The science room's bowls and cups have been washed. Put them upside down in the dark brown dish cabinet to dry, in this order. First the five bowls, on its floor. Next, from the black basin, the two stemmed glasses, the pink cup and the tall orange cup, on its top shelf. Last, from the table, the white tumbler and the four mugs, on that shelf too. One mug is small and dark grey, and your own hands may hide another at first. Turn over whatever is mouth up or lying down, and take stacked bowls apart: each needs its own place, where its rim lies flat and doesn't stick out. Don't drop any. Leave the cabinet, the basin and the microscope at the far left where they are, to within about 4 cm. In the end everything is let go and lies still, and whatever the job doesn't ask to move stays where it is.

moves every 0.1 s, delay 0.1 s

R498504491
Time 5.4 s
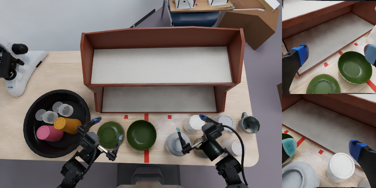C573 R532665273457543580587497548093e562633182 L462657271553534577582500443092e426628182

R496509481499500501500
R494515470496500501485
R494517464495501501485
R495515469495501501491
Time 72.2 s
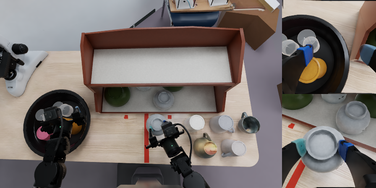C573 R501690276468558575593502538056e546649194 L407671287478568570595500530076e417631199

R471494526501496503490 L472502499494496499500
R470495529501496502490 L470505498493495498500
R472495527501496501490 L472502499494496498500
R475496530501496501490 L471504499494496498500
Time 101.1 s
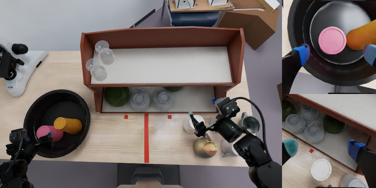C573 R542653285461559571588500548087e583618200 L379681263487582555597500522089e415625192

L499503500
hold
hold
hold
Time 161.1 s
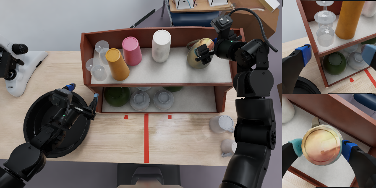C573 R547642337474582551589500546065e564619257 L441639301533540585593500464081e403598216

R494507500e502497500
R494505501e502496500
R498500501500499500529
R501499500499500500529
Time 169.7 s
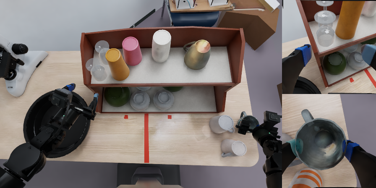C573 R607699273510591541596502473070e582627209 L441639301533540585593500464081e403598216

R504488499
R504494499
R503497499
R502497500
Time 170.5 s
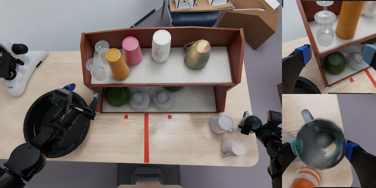C573 R607697273510591541596501473070e583624208 L441639301533540585593500464081e403598216

R501499500
hold
hold
R498490503501501501490 L504502498500501496500
R496480506502501503490 L508503495501502492500
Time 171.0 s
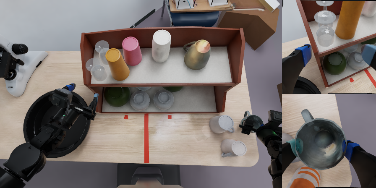C573 R607695273510591541596502472070e584622208 L442639301534539585593499463081e403599216

R493471512502500504490 L511505493501502489500
R491469513502500504490 L512508491501502488500
R490473513502499504490e500497494 L511507492501502489500
R487475512501499504490e497505492 L511507491500502489500
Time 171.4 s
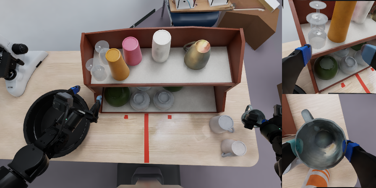C573 R605683279505590544596508472070e585618207 L446640298542530585591487460081e403601216

R481476513503502507490 L512506491501503487500
R477479512503501508490 L512506490500503488500
R476481509503500508490 L511507490500502488500
R472481508503500509490e492516493 L512505490501502487500
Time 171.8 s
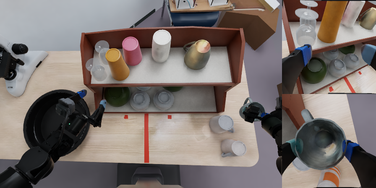C573 R597674283498588548594519471070e584619205 L451641295550521584586473456081e403604215

R471483508502500508490e490521493 L512507490500502488500
R467486507504501510490 L512506491500501488511
R464484507504501511490 L513505490500502487511
R466486505503500511490 L512505491500502488507
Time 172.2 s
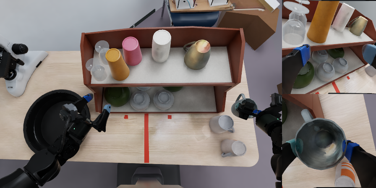C573 R585667286488586550591530471070e582624203 L456642291555510583578458453091e404610214

R465490503502499510490e485525498 L512505492500501488500e506521491
R464491502502500511490e482530498 L514506491499501487500e508524490
R463488505504501513490 L512504493500501487500
R463487506504500512490 L512503494500501488500
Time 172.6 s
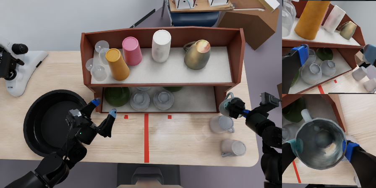C573 R572664286476583550586542472070e577631202 L462644288558500582569446452091e406618212

R462488504503499512490e483522504 L513504494500501487500
R463490503502498512490e480525505 L514504493499502488500
R462489504502499514490 L513505494499501488500
R461487505502499514490 L514503494500501487500
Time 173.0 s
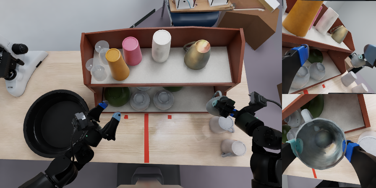C573 R560660287465578551579554472070e572638203 L466645286558491581558435451091e410625210

R462488504502498513490e479521508 L514504494499501487500
R462488503502498514490e475523510 L514503495499501487500
R460486504502499516490 L514502496499501487500
R462486504502498515490 L514502496499501488500
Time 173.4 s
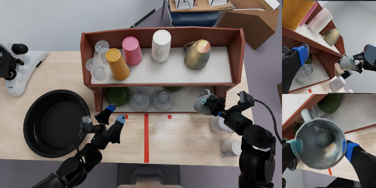C573 R547657287451571551569567473070e565644206 L472646284557481580544425451091e414631209

R461487502501497515490e474518512 L514502497499501488500
R460486502500497516490e469519514 L515502497499501486500
R462485503501497516490 L513501497499501488500
R463484503501496516490 L513502497499501488500
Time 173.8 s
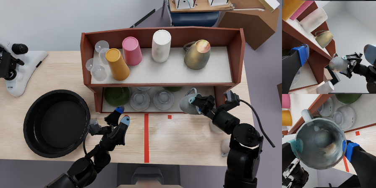C573 R534653288438561549557578474070e557649209 L477647282554473580530417452091e419637209

R461484501499496517490 L514501497499501486500
R466485500500496514490e473511511 L513501497499501488500
R465485500500496514490e469510511 L513501498499501488500
R462483501499497517490 L513500498499501487500
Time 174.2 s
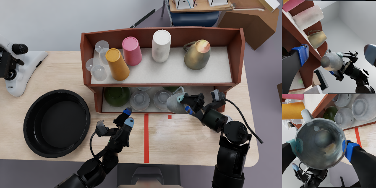C573 R522649288426551545543586473070e550652212 L482647281549465580514413453091e425642208

R466484500499496515490 L512500498498502489500
R470486499499496513490 L509500500498501490500
R473489499499497512490 L508500501499501491500
R474490498499497511490 L508500500499501492500
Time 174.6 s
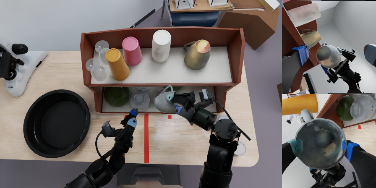C573 R512646288418539541529591472070e543654214 L486647280545460579501411454091e429645209

R478491499498497509490 L505500500499500493500e503503508
R483492499499497507490 L504499500499500494500e501502509
R486492499500498506490 L505499500500501496500
R487493499500498506490 L503500500500501497500
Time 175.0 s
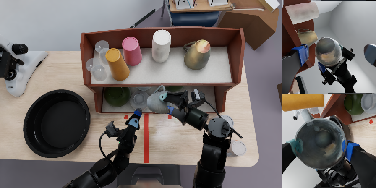C573 R506644287414534539523592469070e539655214 L488647280542457580494411455091e431646211

R486493499500498506490 L503500500500501497500
R487494499499498505490 L503499501500500496500
R487494498499497505490 L503499501499500496500
R489494499500498505490 L503499500499501496500e499500509
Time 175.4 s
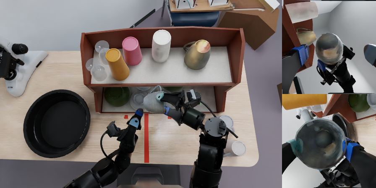C573 R503644287413531538519593468070e537655215 L489647281541456580490411456091e431646211

R492494499501498504490 L502499500e498499509
R494495499501498503490
R495496499
R495495499
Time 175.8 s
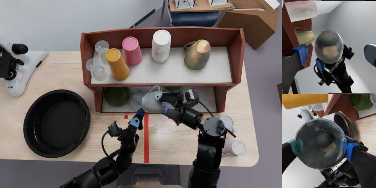C573 R502643287412529538517593467070e536655215 L489646280540455580487411456091e431647213

R495495499
R496496499
R498498499
R499499499
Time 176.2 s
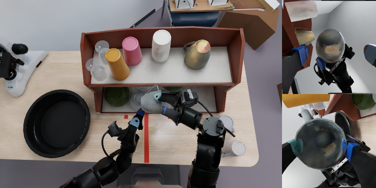C573 R501643287411528537516593468070e535655215 L489646281540455580487411456091e432647214

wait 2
L507498507
L512495513
L512494511501501500500
L510495508
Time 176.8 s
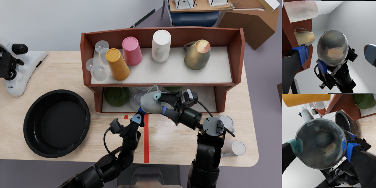C573 R501642287411527537516594469070e535655215 L492645284540455579487411456091e433648216

L509496508
L510495507
L508496505
L506498503
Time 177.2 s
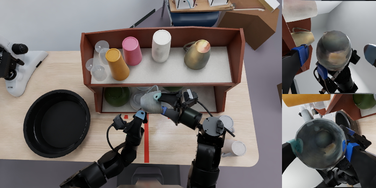C573 R501642287411527537516594469070e535655215 L495644287541455579487411456091e435649218

L506497503
L507497504
L507496504
L506497503
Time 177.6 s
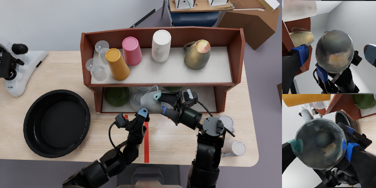C573 R501642287411527537516594469070e535655215 L497643288541455579487411456091e437649219

L504499502500500500460
L502500501500500500460
L502500500500500500460
L501499500500500500460
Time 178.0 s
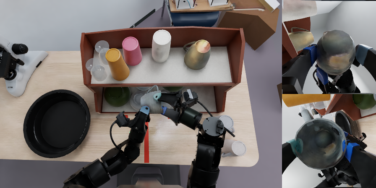C573 R501642287411527537516594469070e535655215 L497642289541455579487411456060e437649220

L501500500500500500460
L501500500500500500460
hold
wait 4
R499499500500500500519
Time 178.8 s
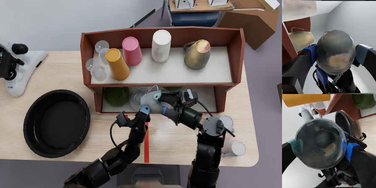C573 R501642287411527537516594469070e535655215 L497642289540455579487411456060e438649220

R499499500500500500519
R499500500499500500516
R502503502 L499498499
R501503501 L499497499
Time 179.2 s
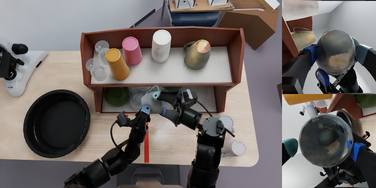C573 R501641287411526536515594469087e535655215 L498643289541456580489411457060e438649220

R501502501 L499498499
R501502501
R505500499 L491502502
R509499498 L483504504
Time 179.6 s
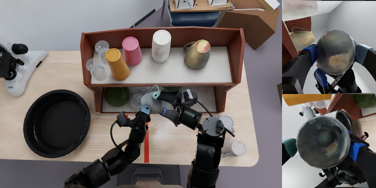C573 R501642287411527536515594468087e536655215 L497643289541455579487411456060e437649220

R518496497 L486504506500500506490
R524495496 L492501508500499511490
R527500495502503494500 L497496511500498515490
R526506493503504489500 L497494513500498518490
